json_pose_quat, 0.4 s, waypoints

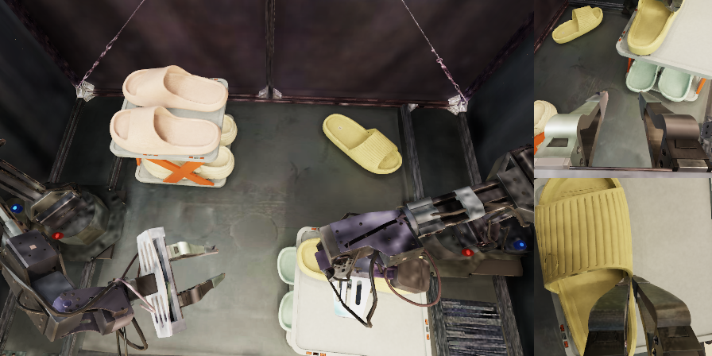R -145 -194 220, -10 -40 -91, -99 16 4, 1. L -138 68 303, 37 -66 -65, -92 -36 -17, 34. Camera -218 -23 850, 40 2 -91, 4 -100 0
{"right": {"position": [-0.145, -0.194, 0.220], "rotation": [0.174, 0.636, -0.742, 0.124], "gripper": 0.001}, "left": {"position": [-0.138, 0.068, 0.303], "rotation": [0.168, 0.731, -0.541, 0.381], "gripper": 0.034}}

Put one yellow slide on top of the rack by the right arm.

{"right": {"position": [-0.146, -0.195, 0.217], "rotation": [0.176, 0.636, -0.740, 0.131], "gripper": 0.016}, "left": {"rotation": [0.168, 0.730, -0.541, 0.383]}}
